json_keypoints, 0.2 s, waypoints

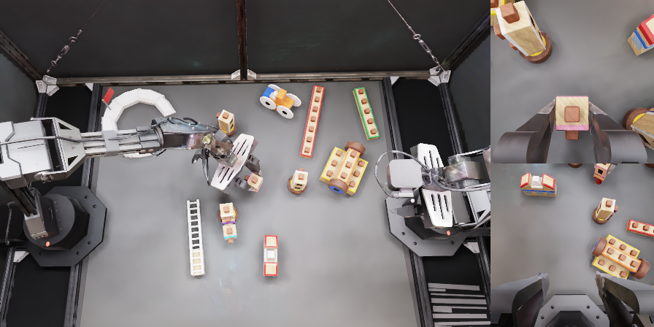R 3 -293 235, 0 43 -90, 100 0 0, 51. L 87 -22 63, -22 -45 -87, -86 50 -4, 31. Camera -146 0 925, 31 0 -95, -3 -100 -1
{"right": {"points": [2.1, -345.0, 343.2, -32.8, -293.3, 234.8, 38.0, -293.5, 235.0]}, "left": {"points": [114.0, 31.3, 166.7, 65.5, -9.7, 61.9, 109.2, -35.2, 63.8]}}

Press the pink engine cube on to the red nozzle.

{"right": {"points": [7.2, -335.6, 344.2, -27.2, -286.6, 234.2, 44.2, -284.3, 236.1]}, "left": {"points": [115.3, 35.1, 155.7, 79.7, -9.7, 49.8, 96.9, -19.9, 50.2]}}
